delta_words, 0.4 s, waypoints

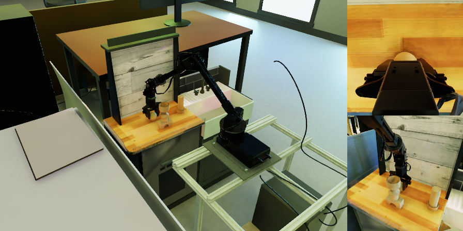R -101 738 1090, -1 100 1, 83 1 56, 41. Camera 766, 0 56 83, 100 0 0

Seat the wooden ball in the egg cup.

R right 4 up 80 near 4 tipright 1 close 41
